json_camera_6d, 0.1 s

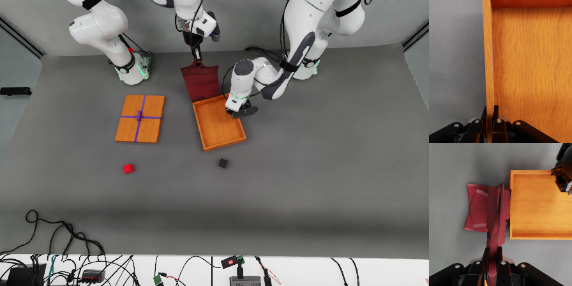R -76 -361 808, 3 34 94, 26 90 -34, 13. L 123 -154 990, 4 35 94, -97 25 -5, 10. Camera 941, -4 -34 -94
{"right": {"position": [-0.076, -0.361, 0.808], "rotation": [0.965, -0.255, 0.058, 0.259, 0.905, -0.338], "gripper": 0.013}, "left": {"position": [0.123, -0.154, 0.990], "rotation": [0.253, 0.904, -0.345, -0.967, 0.251, -0.053], "gripper": 0.010}}

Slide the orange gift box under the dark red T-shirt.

{"right": {"position": [-0.076, -0.362, 0.808], "rotation": [0.965, -0.256, 0.058, 0.260, 0.905, -0.338], "gripper": 0.000}, "left": {"position": [0.111, -0.136, 1.012], "rotation": [0.274, 0.903, -0.331, -0.961, 0.271, -0.057], "gripper": 0.000}}
